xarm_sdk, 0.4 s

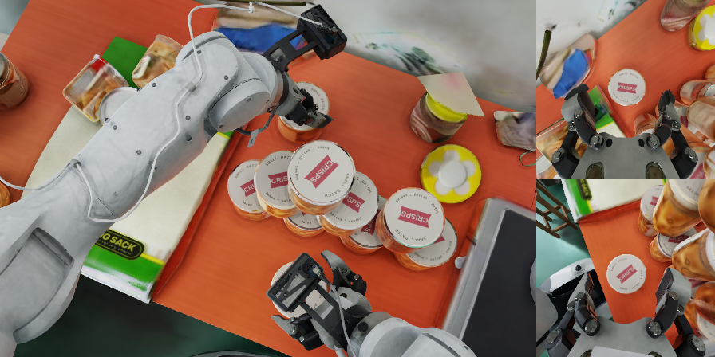R 306 -24 128, 37 60 -71, 86 -51 0, 109. L 603 27 132, 41 -38 -83, -69 -73 0, 109. Camera 230 9 936, 27 5 -96, 20 -98 0
right.set_servo_cartesian([306.4, -24.2, 127.8, 179.6, -44.9, 59.3])
right.set_gripper_position(768)
left.set_servo_cartesian([603.2, 26.6, 132.0, -179.9, -34.2, -43.3])
left.set_gripper_position(770)

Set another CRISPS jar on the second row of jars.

right.set_servo_cartesian([306.4, -24.2, 127.8, 179.7, -45.0, 59.3])
right.set_gripper_position(774)
left.set_servo_cartesian([600.9, 27.5, 126.9, -179.9, -33.8, -43.4])
left.set_gripper_position(771)
